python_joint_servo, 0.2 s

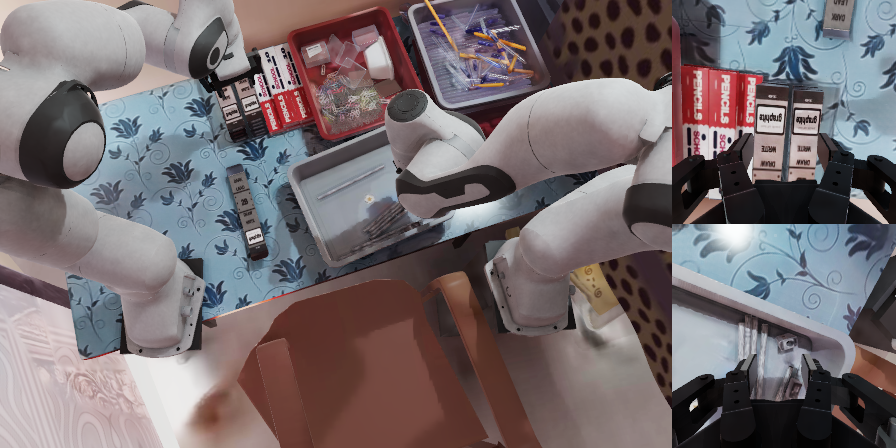R joints 28 -16 31 -167 9 140 52, 163 -182 96, -10 -22 -97, -73 -65 22, 40. L joints -20 -4 -4 -146 -1 142 90, 407 217 163, 0 -1 -100, -36 93 -1, 57. Camera -262 28 1201, 31 -1 -95, -6 -100 -1
right.servo_j([0.494, -0.273, 0.541, -2.914, 0.157, 2.438, 0.916])
right.gripper.move(0.040)
left.servo_j([-0.355, -0.075, -0.073, -2.551, -0.019, 2.479, 1.573])
left.gripper.move(0.057)

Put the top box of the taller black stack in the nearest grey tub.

right.servo_j([0.482, -0.233, 0.556, -2.941, 0.125, 2.506, 0.951])
left.servo_j([-0.364, -0.003, -0.081, -2.516, -0.001, 2.510, 1.630])
